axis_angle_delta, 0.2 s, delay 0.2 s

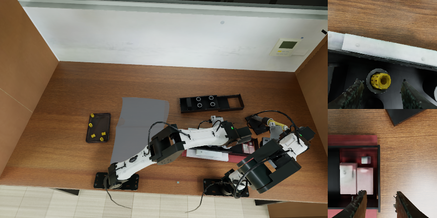R 190 -439 96, 37 -2 -93, -7 -100 0, 29. L 230 -192 84, 49 7 -87, 11 -99 -1, 41. Camera -145 38 925, 52 1 -85, 5 -100 2

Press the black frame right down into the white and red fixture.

right position: 0.1 0.0 -0.1; rotation: 0.95 -0.31 0.07 0.3; gripper: 3.0
left position: 0.0 0.0 -0.3; rotation: 0.67 0.56 0.49 0.2; gripper: 4.0
